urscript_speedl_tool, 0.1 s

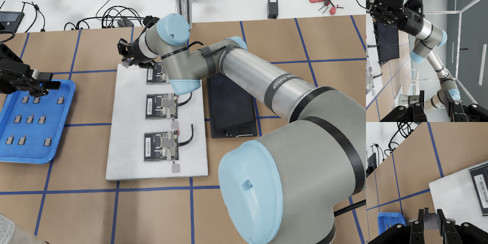R -223 647 536, -60 73 31, 72 67 -19, 24. L -355 479 339, 100 0 -8, 0 -100 0, 34. Camera 778, -4 91 42, 100 5 0

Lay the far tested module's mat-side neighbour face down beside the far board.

speedl(in_tool([-0.014, 0.188, 0.015, -0.76, -0.22, -0.30]), a=5) # right
rq_move(255) # right
speedl(in_tool([0.000, 0.000, 0.000, 0.00, 0.00, 0.00]), a=5) # left
rq_move(155) # left
